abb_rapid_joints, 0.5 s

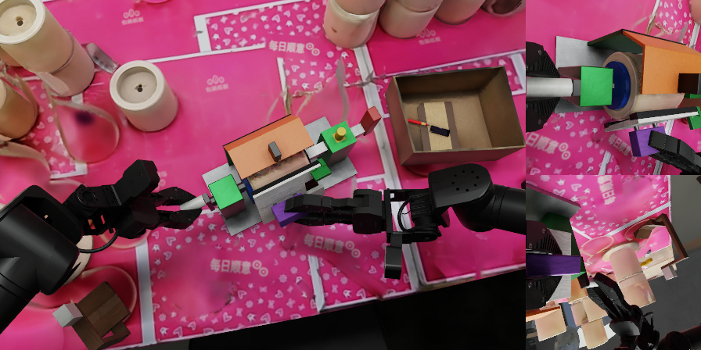R joints -49 -68 96 -102 27 -28 -20, 339 -64 165, 30 92 -23, 41 9 91, 24. L joints -64 67 -77 -116 47 41 -39, 395 131 163, 5 -58 -81, -97 -21 9, 23. Camera 213 28 1021, 24 -6 -97, -25 -97 0
T_ROB_R: MoveAbsJ [-49.2,-67.8,96.3,-102.3,27.4,-28.0,-19.6], vmax, fine, tool0;
T_ROB_R: g_MoveTo 24.0;
T_ROB_L: MoveAbsJ [-63.9,66.8,-76.6,-115.8,46.6,41.0,-39.4], vmax, fine, tool0;
T_ROB_L: g_MoveTo 22.9;

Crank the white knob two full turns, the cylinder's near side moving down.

T_ROB_R: MoveAbsJ [-49.4,-66.7,96.1,-100.7,27.0,-28.6,-19.6], vmax, fine, tool0;
T_ROB_R: g_MoveTo 0.0;
T_ROB_L: g_MoveTo 0.0;
